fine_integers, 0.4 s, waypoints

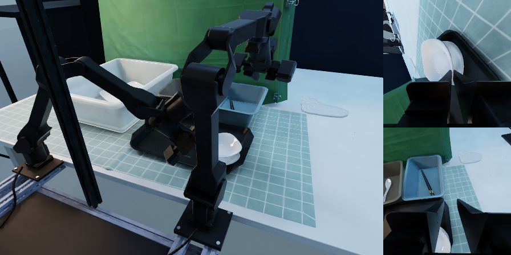R 381 -362 257, 62 -10 -78, -17 -99 -1, 26. L 198 -225 69, 46 -54 -70, -46 54 -71, 1. Camera -384 -429 533, 78 33 -53, 38 -92 -1
38093,-36175,25658,29094,-2543,10338,2585,19796,-22544,6938,-9216,25153,-10460,127

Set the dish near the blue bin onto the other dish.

38082,-36196,25685,29081,-2556,10348,2587,19847,-22525,5462,-9298,25170,-10459,0
